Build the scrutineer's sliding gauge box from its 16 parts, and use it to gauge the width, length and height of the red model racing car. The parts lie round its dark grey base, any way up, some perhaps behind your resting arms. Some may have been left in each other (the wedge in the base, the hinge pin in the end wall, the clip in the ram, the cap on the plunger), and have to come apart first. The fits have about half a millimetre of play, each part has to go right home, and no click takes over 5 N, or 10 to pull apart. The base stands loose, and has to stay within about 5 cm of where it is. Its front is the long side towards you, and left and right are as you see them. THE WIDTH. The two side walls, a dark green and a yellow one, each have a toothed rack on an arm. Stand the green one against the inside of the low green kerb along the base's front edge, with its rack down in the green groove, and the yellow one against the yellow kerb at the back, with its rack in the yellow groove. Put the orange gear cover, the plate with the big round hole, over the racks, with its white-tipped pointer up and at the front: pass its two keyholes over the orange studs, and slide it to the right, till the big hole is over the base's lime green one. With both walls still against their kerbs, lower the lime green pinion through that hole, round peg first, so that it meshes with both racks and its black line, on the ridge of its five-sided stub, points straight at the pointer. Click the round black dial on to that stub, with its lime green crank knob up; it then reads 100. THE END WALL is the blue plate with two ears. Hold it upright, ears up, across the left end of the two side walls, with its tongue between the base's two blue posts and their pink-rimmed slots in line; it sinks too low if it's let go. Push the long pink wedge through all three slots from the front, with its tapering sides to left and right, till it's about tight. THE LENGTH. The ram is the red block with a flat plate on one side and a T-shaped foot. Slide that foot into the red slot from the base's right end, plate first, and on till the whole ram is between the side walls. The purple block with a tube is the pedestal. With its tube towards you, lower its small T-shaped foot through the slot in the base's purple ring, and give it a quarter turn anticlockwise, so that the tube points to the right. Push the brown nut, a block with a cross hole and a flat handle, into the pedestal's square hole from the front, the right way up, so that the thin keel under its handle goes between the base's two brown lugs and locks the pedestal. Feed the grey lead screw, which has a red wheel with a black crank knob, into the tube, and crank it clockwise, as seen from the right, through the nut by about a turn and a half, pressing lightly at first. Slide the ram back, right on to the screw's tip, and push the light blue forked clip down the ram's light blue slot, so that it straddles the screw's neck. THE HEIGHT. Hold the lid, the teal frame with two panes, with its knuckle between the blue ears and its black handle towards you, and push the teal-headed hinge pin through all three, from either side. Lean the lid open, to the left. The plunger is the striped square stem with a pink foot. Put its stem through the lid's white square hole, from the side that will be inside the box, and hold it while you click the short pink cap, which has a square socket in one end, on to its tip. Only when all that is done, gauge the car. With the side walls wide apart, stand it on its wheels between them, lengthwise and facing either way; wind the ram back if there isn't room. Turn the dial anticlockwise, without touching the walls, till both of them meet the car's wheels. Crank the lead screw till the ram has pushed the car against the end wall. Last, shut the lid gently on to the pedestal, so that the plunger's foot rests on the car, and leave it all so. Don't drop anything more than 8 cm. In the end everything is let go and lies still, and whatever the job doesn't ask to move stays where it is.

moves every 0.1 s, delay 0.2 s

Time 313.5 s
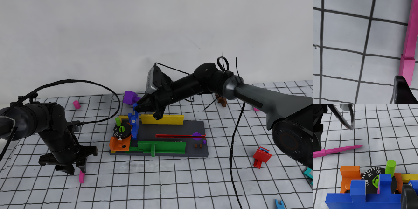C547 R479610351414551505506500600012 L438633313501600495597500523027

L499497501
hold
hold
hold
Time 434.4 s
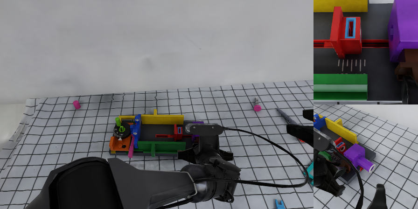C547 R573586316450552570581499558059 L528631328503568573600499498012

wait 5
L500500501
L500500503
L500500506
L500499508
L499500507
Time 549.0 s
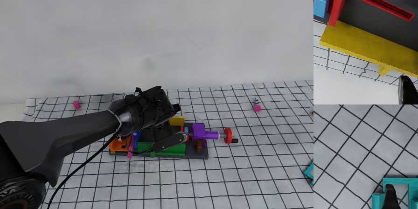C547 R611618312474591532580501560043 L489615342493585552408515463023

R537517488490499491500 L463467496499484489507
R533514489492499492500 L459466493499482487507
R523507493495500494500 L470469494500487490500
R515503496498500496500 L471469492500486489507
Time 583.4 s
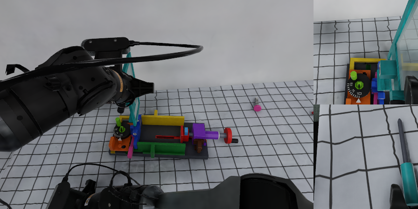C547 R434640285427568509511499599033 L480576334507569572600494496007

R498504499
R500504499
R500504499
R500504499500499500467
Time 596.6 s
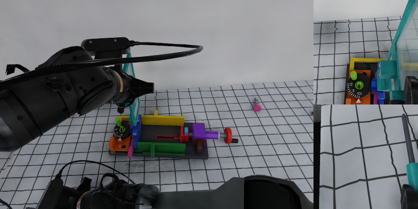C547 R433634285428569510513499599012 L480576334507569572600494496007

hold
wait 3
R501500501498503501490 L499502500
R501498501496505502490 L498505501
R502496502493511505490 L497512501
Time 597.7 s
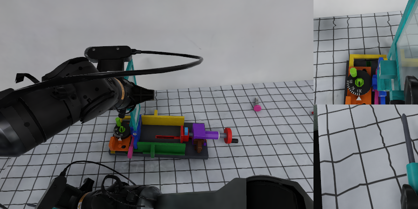C547 R434633285426566514528511595012 L480582333507570571600495495007

R508488510488523511490 L497500503
R511489511488523511490 L497499503
R513490513489523510490 L497498502
R515491514489523510490 L497498502
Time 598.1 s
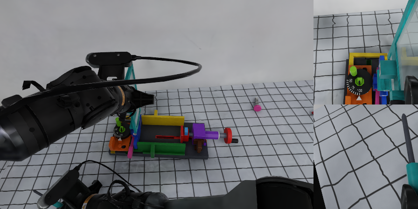C547 R436630287424561523546525585012 L479583333507570571600495495007

R517492515490523510490 L497498502
R520493515490524510490 L497498502
R522493515491523510490 L498499501
R525494516491524509490
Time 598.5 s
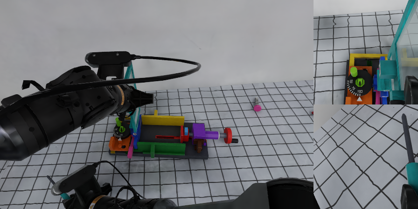C547 R441628291426556536563541566012 L479583334507570571600495496007

R527494516491524509490
R529495516492524509490
R532496517493524509490
R535497517494525509490
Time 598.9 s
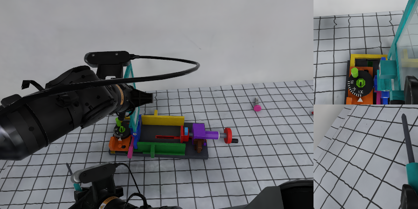C547 R448626295430554547572552547012 L479583334507570572600494496007

R537497516494525509490
R540497516495525509490
R542497515495525509490
R542497514497524508490
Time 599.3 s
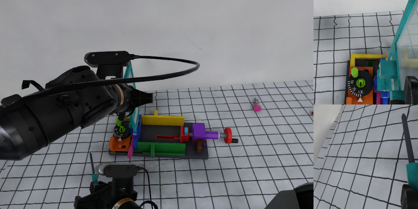C547 R459625300441551562575563520012 L479583334507570572600494496007

R539498513498522507490
R535498511499518505490
R529498511499514503490
R523499512500511502490
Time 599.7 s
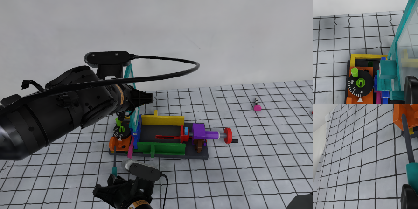C547 R469624303450550571573569503012 L479583334507570572600494496007

R519499512501508501490
R517500511501507501490
R516500511501506500490
R513499510501505500490
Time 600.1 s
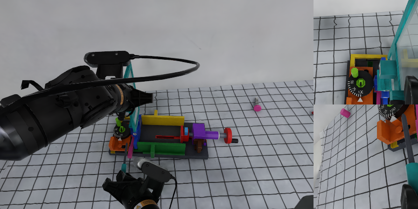C547 R473624304455549574570571496012 L479582334507569572600494496007

R511499511501504499490
R510500512501503499490
R509501514501503499490
R508501511
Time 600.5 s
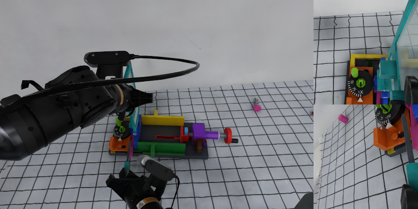C547 R475624306456549575570572494012 L479582334507569572600494496007

R506501507
R504501504
R504501503
R504501504
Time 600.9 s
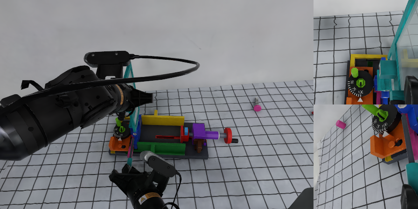C547 R476623308457549576569572493012 L479582334507569572600494496007

R504501503
R503501502
R502501501
hold
hold
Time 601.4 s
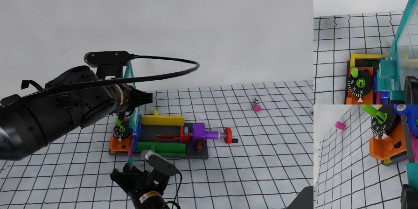C547 R476624309458549576570571493013 L479582334507569572600494496007

hold
hold
hold
L500500501501499499494
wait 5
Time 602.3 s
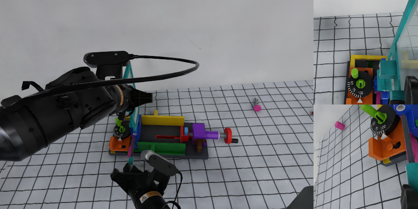C547 R476624309458549576570571493013 L479583334507569572600494497007

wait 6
L500501500
L500502500
L501505500
L501507500
L501506500500501500494
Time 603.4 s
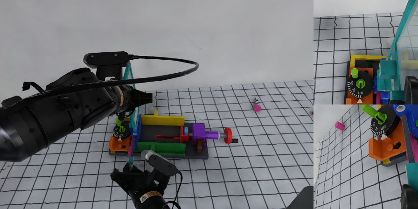C547 R476624309458549577570571493013 L478583334507569572600494497007

L501505500
L501503501
L501502500
hold
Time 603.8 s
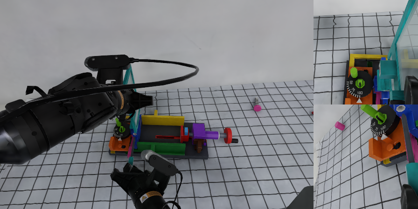C547 R476624309458549577570571493013 L479585334507569572600493496007

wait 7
L500502500
L499503500
L499505500
L500507500
L500506500
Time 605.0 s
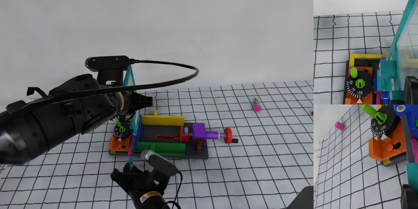C547 R476624309458549577570571493013 L479585334507569572600494496007

L500505500
L500503501
L500502500
hold
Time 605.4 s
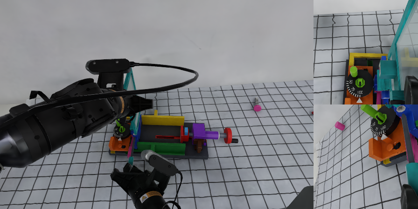C547 R476624309458549577570571493013 L479587334508568573600493496007

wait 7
R500500501501500499490 L500502500
R500500503502500499490 L500503500
R500500504 L500504500
R499501504502501499490 L500504500
R499502503 L500503500
R498502501
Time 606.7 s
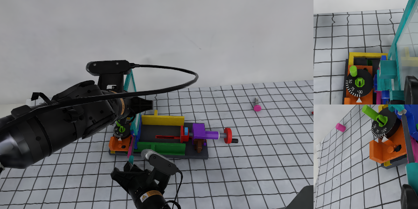C547 R477623310459547578571570495013 L479588334508568573600493496007

R499501500
R498500500
hold
hold
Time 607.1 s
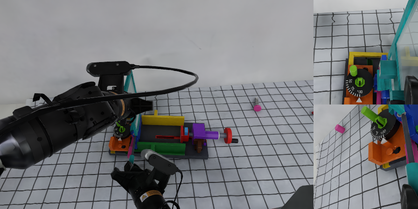C547 R477624310459547578571570495013 L479588334508568573600493496007

hold
hold
hold
hold
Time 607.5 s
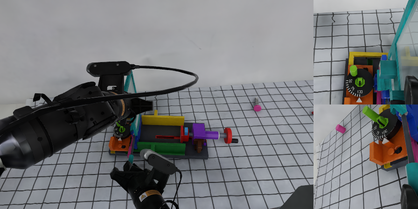C547 R476624311459547578571570495013 L479588334508568572600493496007

R500501501 L500499500
L500499499
R500501503
R500500505
R500500507
R500500508
R499500506
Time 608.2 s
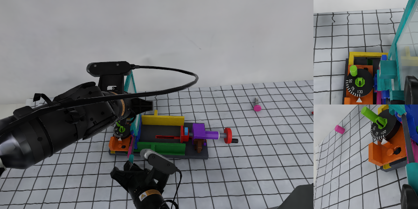C547 R477624311460547579571570494013 L479588334508568572600493496007

R499501505
R500501504
R500501503
R500501502
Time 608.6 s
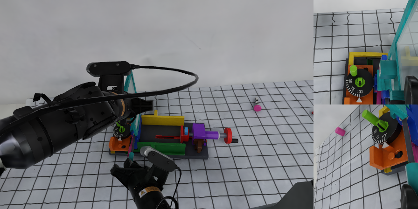C547 R476624313460547579571570494013 L479588334508568572600493496007

hold
hold
hold
hold
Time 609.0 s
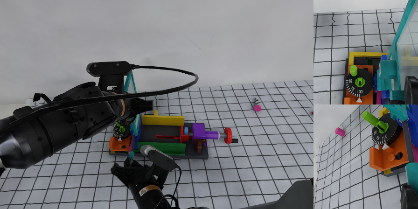C547 R476624313460547579571570495013 L479588334508568572600493496007

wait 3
R500501500 L499499500
R500501501 L500498499
R500500503
R500500505
R500500507
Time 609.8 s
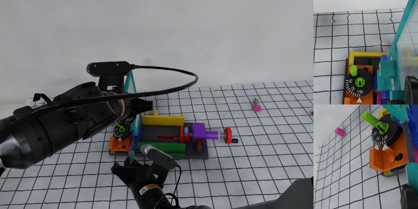C547 R476624314459547578571570495013 L479588334507568572600493496007

R500500508
R500501507
R500501505
R500501503
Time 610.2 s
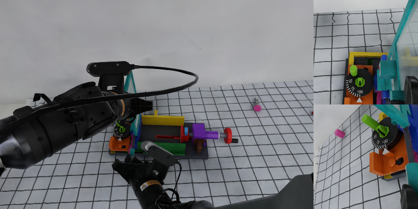C547 R477624316459547578571570495013 L479588334507568572600493496007

hold
hold
hold
hold
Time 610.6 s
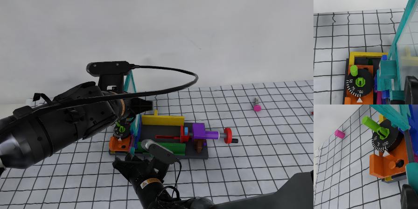C547 R477624317459547578571570495013 L479588334507569572600493496007

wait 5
R500500502
R501500504
R501500509
R501501513
R501501516501500500490
R501501514
R501501510
R501500508
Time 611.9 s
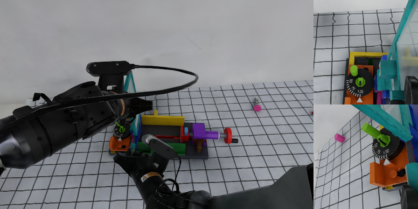C547 R477624321459546579571570496013 L479588334507569572600494496007

R500500508
R500500507
R501500507
R501500508
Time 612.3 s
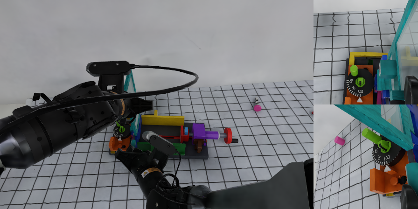C547 R477624323459546579571571495013 L479588334507569572600494496007

R501500508
R501500508
R500500505
R500500504
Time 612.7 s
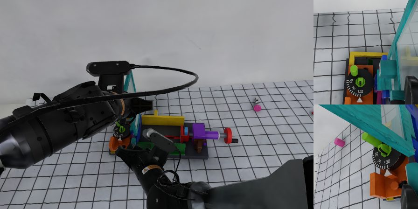C547 R477624325459546579571571496013 L479588334507569572600494496007

R500501503
R500500502
R500500502
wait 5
R500501502
R501500503
R501500506
R501500508
R501500511
R501501511
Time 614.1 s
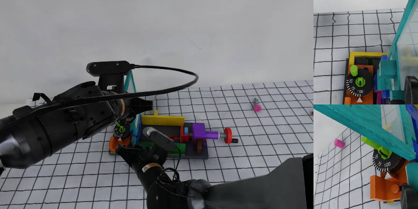C547 R477624326459546579570571495013 L479588334507569572600493496007

R501500506
R501501503
R501501502
R501500502
